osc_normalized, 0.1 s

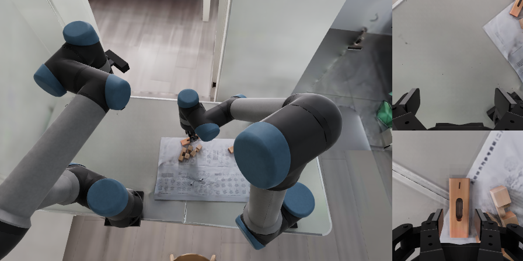R 321 51 51, 0 0 -100, -90 -45 0, 38. L 321 318 321, 0 1 -100, -65 -76 -1, 85. Camera -170 16 1008, 47 1 -88, 1 -100 0

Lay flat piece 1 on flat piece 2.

[0.000, 0.000, -0.023, 0.000, 0.000, 0.000, 0.10, 0.000, 0.000, 0.000, 0.000, 0.000, 0.000, -1.00]
